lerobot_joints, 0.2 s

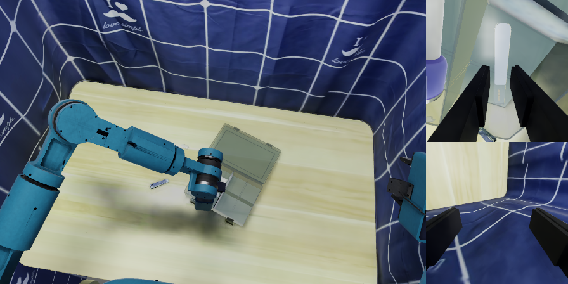R joints 79 108 64 116 -126 -38 35, 377 -395 362, 56 0 -83, 83 -1 56, 72. L joints -15 107 34 -85 -112 58 -5, 382 29 18, -1 7 -100, -100 -7 0, 20. Camera 70 -46 1138, 39 6 -92, 15 -99 0
{"right_j1.pos": 79.1, "right_j2.pos": 107.5, "right_j3.pos": 64.5, "right_j4.pos": 116.3, "right_j5.pos": -125.9, "right_j6.pos": -38.2, "right_j7.pos": 35.5, "right_grip.pos": 100, "left_j1.pos": -14.9, "left_j2.pos": 106.8, "left_j3.pos": 34.5, "left_j4.pos": -85.4, "left_j5.pos": -111.9, "left_j6.pos": 58.3, "left_j7.pos": -4.5, "left_grip.pos": 28}

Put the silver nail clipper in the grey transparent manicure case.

{"right_j1.pos": 79.1, "right_j2.pos": 107.5, "right_j3.pos": 64.5, "right_j4.pos": 116.3, "right_j5.pos": -125.9, "right_j6.pos": -38.2, "right_j7.pos": 35.5, "right_grip.pos": 100, "left_j1.pos": -14.9, "left_j2.pos": 106.8, "left_j3.pos": 34.5, "left_j4.pos": -85.4, "left_j5.pos": -111.9, "left_j6.pos": 58.3, "left_j7.pos": -4.5, "left_grip.pos": 37}
